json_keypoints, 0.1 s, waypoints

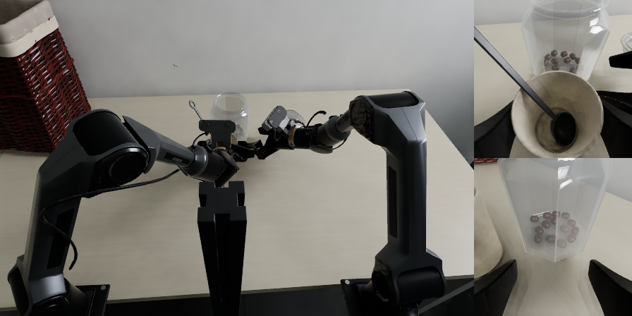R 467 -89 35, 51 72 -48, 82 -58 0, 79. L 403 8 73, 85 -3 -53, -3 -100 0, 77. Camera -154 -5 651, 66 -3 -75, -3 -100 2
{"right": {"points": [406.3, -175.5, 92.3, 426.8, -60.7, 35.1, 507.8, -117.9, 35.3]}, "left": {"points": [300.6, 10.9, 135.8, 401.2, -41.0, 72.9, 404.0, 56.2, 72.5]}}

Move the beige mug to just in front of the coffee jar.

{"right": {"points": [406.8, -175.6, 92.2, 425.4, -60.3, 35.0, 508.0, -117.0, 35.5]}, "left": {"points": [301.0, 11.3, 136.0, 400.7, -52.4, 72.8, 404.6, 67.4, 71.9]}}
